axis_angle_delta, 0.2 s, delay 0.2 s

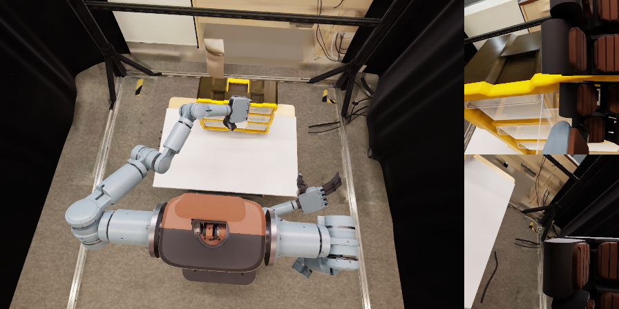R 280 -418 234, 78 1 -63, -1 100 0, 145, tips -79 -43 124, -125 -204 91, -101 -217 86, -14 -82 62, 5 -92 52. L 571 -11 302, 51 64 -57, 63 -73 -26, 0, tips -65 89 89, -67 102 100, -38 91 81, -12 82 60, 8 92 53. Camera -25 -41 1327, 34 1 -94, 7 -100 2

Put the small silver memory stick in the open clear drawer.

right position: 0.0 0.0 0.0; thumb: 0.0 0.0 0.0; little: 0.0 0.0 0.0
left position: 0.0 0.0 -0.4; rotation: -0.18 0.92 0.35 0.3; thumb: 0.0 0.0 0.1; index: 0.0 0.1 0.0; middle: 0.0 0.0 -0.1; ring: 0.0 0.0 0.1
